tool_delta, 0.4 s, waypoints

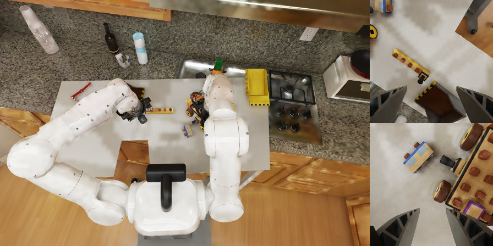R 132 940 519, -6 100 0, 42 2 91, 37. L -191 860 530, 4 94 33, -81 22 -54, 66. Camera 1085, 2 88 48, 100 -2 0

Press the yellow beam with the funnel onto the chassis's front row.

R532477509502507447501 L500500500500500500501
